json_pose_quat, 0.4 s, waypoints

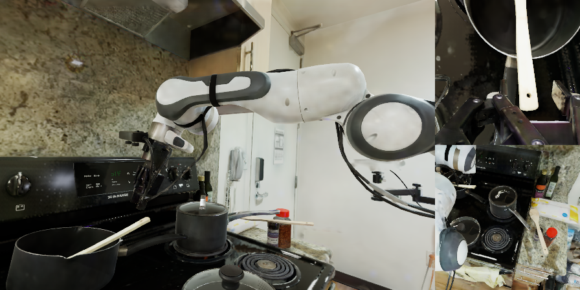R 803 68 164, 19 25 -95, 90 -44 6, 54. Camera 348 500 317, 46 -89 2, -89 -46 5
{"arm": {"position": [0.803, 0.068, 0.164], "rotation": [0.055, -0.836, -0.526, -0.149], "gripper": 0.054}}

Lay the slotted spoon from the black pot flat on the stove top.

{"arm": {"position": [0.820, 0.077, 0.090], "rotation": [0.046, -0.839, -0.519, -0.158], "gripper": 0.055}}
